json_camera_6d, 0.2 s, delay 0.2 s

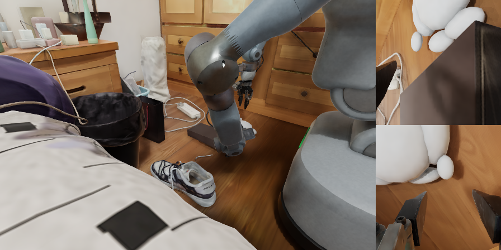R 313 -108 1118, 0 87 50, -38 -46 80, 47. L 204 48 979, 17 -3 99, 30 95 -2, 101. Camera 580, 0 -87 -49
{"right": {"position": [0.313, -0.108, 1.118], "rotation": [-0.925, 0.189, -0.330, -0.380, -0.460, 0.802], "gripper": 0.047}, "left": {"position": [0.204, 0.048, 0.979], "rotation": [0.938, -0.302, -0.169, 0.303, 0.953, -0.019], "gripper": 0.101}}

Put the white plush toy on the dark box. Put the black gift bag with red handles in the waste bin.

{"right": {"position": [0.313, -0.108, 1.118], "rotation": [-0.924, 0.189, -0.331, -0.382, -0.461, 0.801], "gripper": 0.046}, "left": {"position": [0.216, 0.053, 0.970], "rotation": [0.850, -0.498, -0.171, 0.458, 0.860, -0.223], "gripper": 0.101}}
